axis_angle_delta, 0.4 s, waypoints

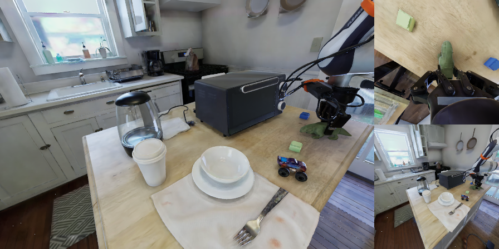R 449 -296 31, 0 -1 -100, 59 -81 1, 41. Camera 376 410 351, 71 -53 -47, -63 -78 -7

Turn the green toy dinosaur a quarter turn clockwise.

position: -0.2 0.0 -0.3; rotation: 0.46 0.50 0.73 0.8; gripper: 7.0
